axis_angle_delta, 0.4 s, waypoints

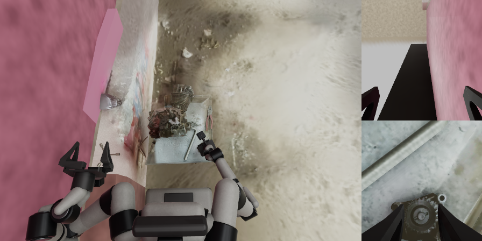R 418 -159 455, 46 25 -85, 48 -88 0, 35. L 225 246 1104, 99 -2 -10, 2 100 2, 89. Camera 28 -33 1707, 41 0 -91, -2 -100 -1

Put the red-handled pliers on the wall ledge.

right position: -0.6 0.1 -0.5; rotation: 0.73 0.67 0.13 0.5; gripper: 5.2
left position: 0.0 0.0 0.0; gripper: 9.0
